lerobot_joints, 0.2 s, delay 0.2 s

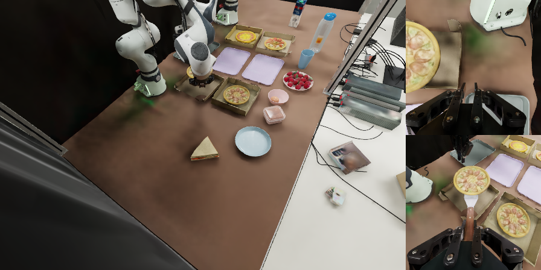R joints -9 -7 5 -147 24 118 -152, 353 -474 158, -28 37 -89, 76 65 3, 23. L joints -79 44 -7 -87 3 141 6, 72 -234 94, -3 -20 -98, -100 3 3, 26. Camera 847 -1127 867, -35 43 -83, 83 55 -7
{"right_j1.pos": -9.2, "right_j2.pos": -6.8, "right_j3.pos": 4.8, "right_j4.pos": -146.5, "right_j5.pos": 24.5, "right_j6.pos": 118.0, "right_j7.pos": -152.3, "right_grip.pos": 26, "left_j1.pos": -78.8, "left_j2.pos": 43.9, "left_j3.pos": -7.1, "left_j4.pos": -86.6, "left_j5.pos": 3.5, "left_j6.pos": 141.3, "left_j7.pos": 5.7, "left_grip.pos": 30}

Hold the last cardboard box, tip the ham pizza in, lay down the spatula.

{"right_j1.pos": -9.7, "right_j2.pos": -4.1, "right_j3.pos": 4.6, "right_j4.pos": -143.7, "right_j5.pos": 21.7, "right_j6.pos": 117.8, "right_j7.pos": -152.1, "right_grip.pos": 0, "left_j1.pos": -78.2, "left_j2.pos": 45.5, "left_j3.pos": -6.6, "left_j4.pos": -84.9, "left_j5.pos": 4.3, "left_j6.pos": 141.1, "left_j7.pos": 7.4, "left_grip.pos": 30}
